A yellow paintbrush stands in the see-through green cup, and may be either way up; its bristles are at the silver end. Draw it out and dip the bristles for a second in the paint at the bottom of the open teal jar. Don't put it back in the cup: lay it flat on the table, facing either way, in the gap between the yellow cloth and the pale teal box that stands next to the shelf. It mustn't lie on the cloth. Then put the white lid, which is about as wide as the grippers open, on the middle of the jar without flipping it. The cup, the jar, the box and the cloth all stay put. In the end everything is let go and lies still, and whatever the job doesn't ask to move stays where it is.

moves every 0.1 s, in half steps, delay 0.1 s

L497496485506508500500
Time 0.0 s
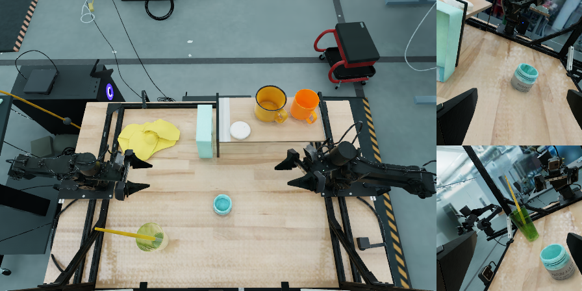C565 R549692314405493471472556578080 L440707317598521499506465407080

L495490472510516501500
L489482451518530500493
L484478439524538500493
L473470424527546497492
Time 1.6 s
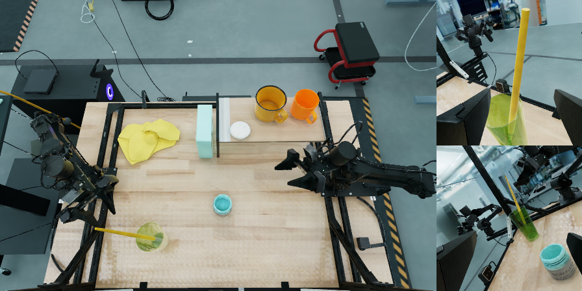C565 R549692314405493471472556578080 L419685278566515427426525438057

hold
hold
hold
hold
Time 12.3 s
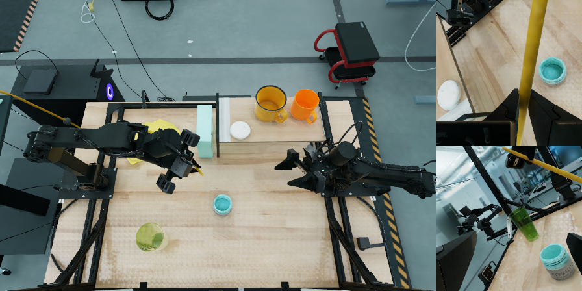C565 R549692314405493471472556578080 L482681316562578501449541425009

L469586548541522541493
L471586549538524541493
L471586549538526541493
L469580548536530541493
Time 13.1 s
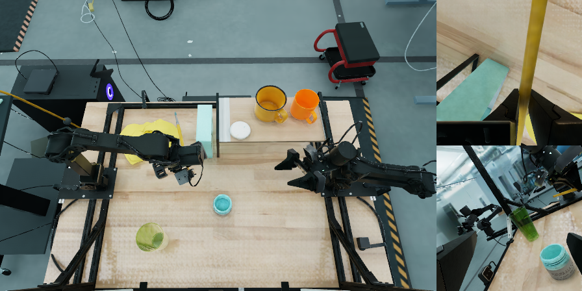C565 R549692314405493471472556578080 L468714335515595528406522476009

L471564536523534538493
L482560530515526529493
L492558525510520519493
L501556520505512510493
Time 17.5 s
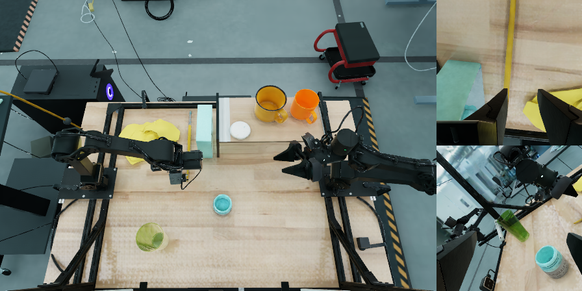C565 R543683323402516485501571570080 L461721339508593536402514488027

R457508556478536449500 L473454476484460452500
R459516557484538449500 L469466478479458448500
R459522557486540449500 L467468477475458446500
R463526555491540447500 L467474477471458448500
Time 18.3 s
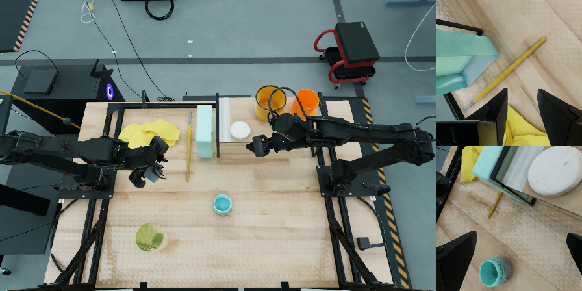C565 R528693343444578527581545538080 L448710330555580524454552428027

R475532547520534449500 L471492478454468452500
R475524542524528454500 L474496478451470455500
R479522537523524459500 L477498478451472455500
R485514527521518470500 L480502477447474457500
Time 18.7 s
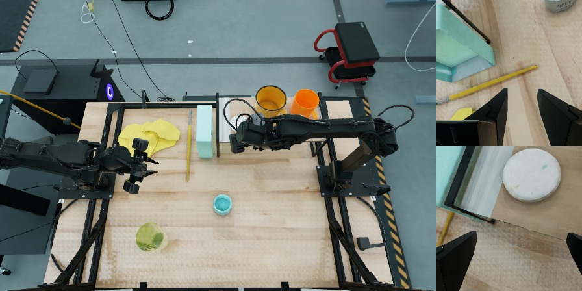C565 R523698352478585548596511525080 L443709325574565514487535407027

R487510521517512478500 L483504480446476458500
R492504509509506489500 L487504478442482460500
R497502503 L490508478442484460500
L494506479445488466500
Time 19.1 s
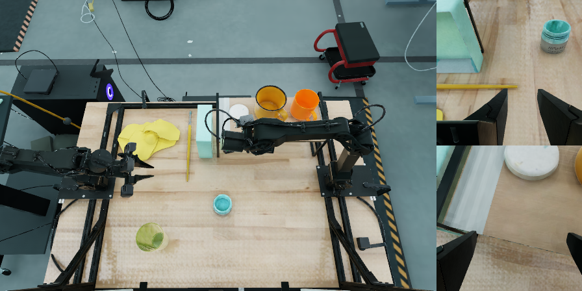C565 R521700354490583555598499520080 L441710321587548507506503400027

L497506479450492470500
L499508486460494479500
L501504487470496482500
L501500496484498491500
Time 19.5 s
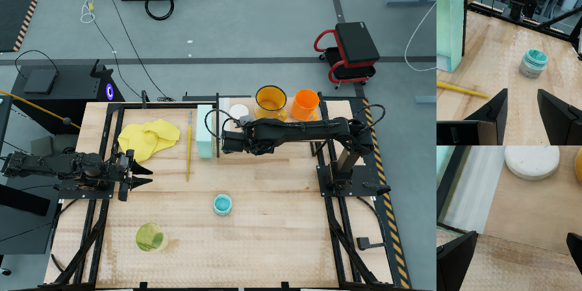C565 R521700354490583555598499520080 L441711317596529499509468406027

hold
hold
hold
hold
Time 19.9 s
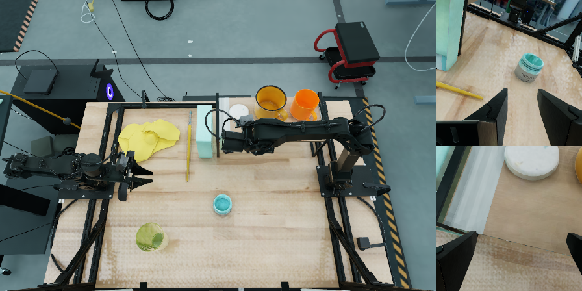C565 R521700354490583555598499520080 L441711317596528499509465407027

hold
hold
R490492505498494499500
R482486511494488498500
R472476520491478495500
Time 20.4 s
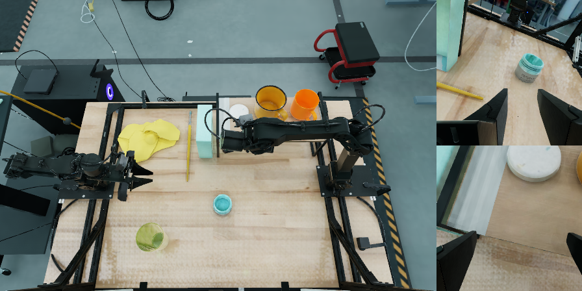C565 R519698355488584553597499523080 L441711317596528499509465407027

R466474526491472492500
R463468537491464492500
R463470542489458491500
R468476549489452491500
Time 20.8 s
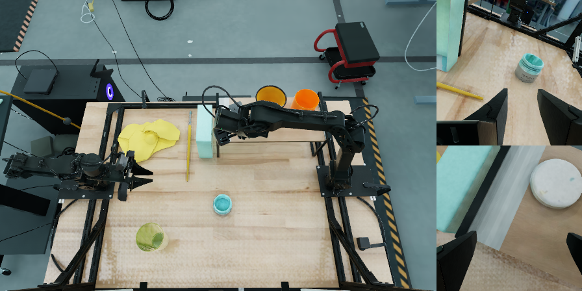C565 R512693362481588543589496545080 L441711317596528499509465407027

R477482551492450491500
R487496555494450489500
R493506557495450488500
R501518559493452486500
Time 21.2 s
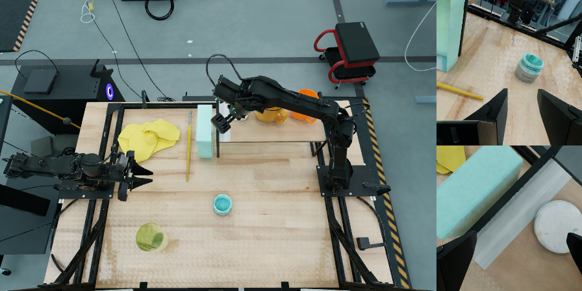C565 R508692373476592530568495573080 L441711317596528499509465407027

R507526559492454488500
R512532553492460491500
R513534549494464492500
R510528535494472495500
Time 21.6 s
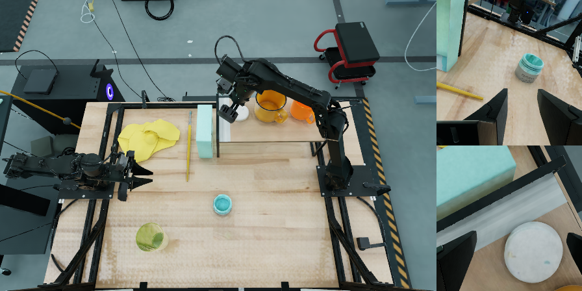C565 R510698384476596517544495590080 L441711317596528499509465407027

R509520526494480498500
R504510514497490500500
R500504503
hold
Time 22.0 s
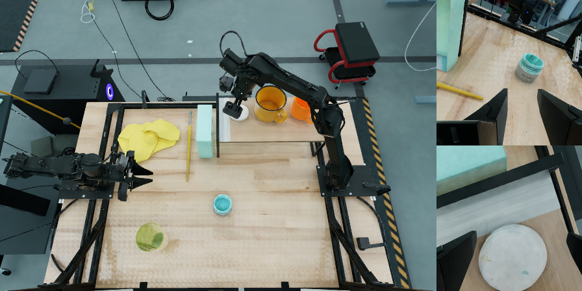C565 R511701388475596512536497593080 L441711317596528499509465407027

hold
hold
R500504497498500496500
R500510494497500495500
R501518493495500490500
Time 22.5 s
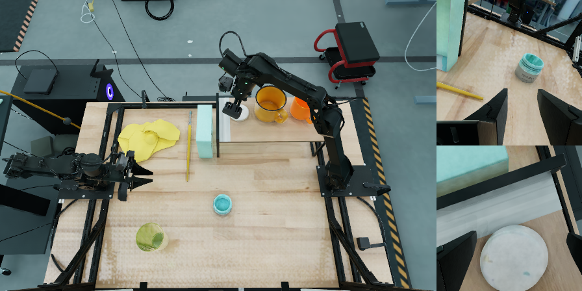C565 R511701387477597511536498593080 L441711317596528499509465407027

R502522491495500488500
R508520491496500486500
R512520492496500486500
R518518494496500486500
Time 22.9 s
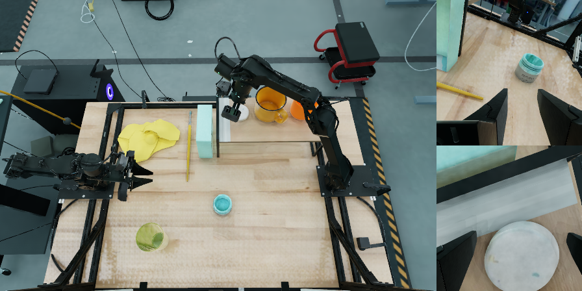C565 R512706385485599508535497594080 L441711317596528499509465407027

R521518494495500485500
R519514493495500488500
R519508493497502492500
R514510496
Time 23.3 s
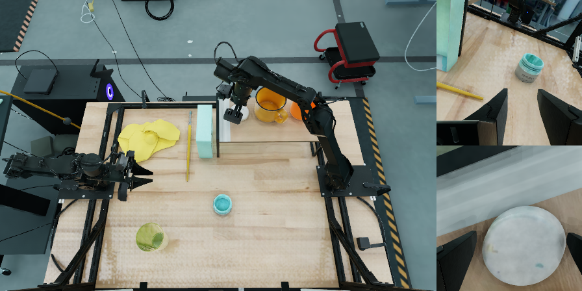C565 R516708384494600505535498594080 L441711317596528499509465407027

R510510498
R503508500
R501506498
hold
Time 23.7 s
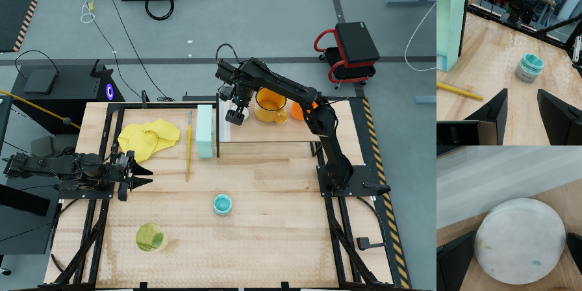C565 R517710384494600505536498593080 L441711317596528499509465407027

hold
R502500501500498497484
R500500500501498498484
R500500500500500500487
